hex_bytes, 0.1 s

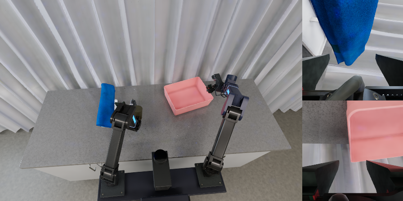R 423 941 755, -32 68 65, -94 -13 -32, 54. L -246 949 593, -80 10 59, -14 -99 -2, 86. Camera 1085, -1 83 56, 100 2 0

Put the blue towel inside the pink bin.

7FD8057FE8008008005F77FE7E381E7E5824830000
